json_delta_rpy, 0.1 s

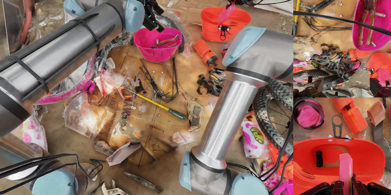R 854 -410 195, 8 25 -96, 14 96 26, 14. L 581 -41 339, 0 -71 -71, 100 -1 0, 87. Camera 84 -6 764, 39 4 -92, 2 -100 -3

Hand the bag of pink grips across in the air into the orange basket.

{"right": {"position": {"x": 0.1, "y": 0.1, "z": -5.9}, "rotation": {"roll": 0.6, "pitch": 0.3, "yaw": 0.2}, "grip": 0.00}, "left": {"grip": 1.00}}
